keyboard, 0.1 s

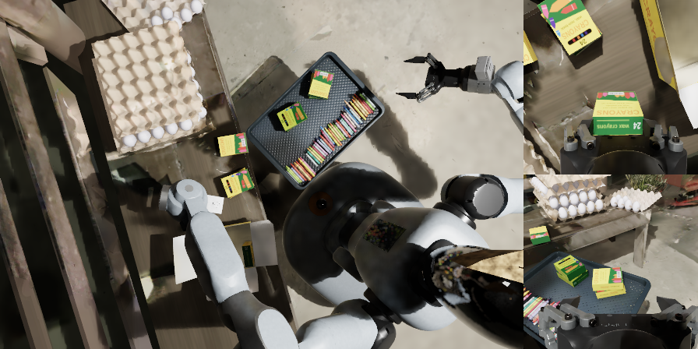R 426 1067 353, -79 57 20, 26 2 97, 102. L -230 1087 -23, -21 98 -2, -15 -5 -99, 66. Camera 1242, 0 100 5, 100 0 0

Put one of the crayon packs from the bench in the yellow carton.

L> d9 r13 s14 q1 x17
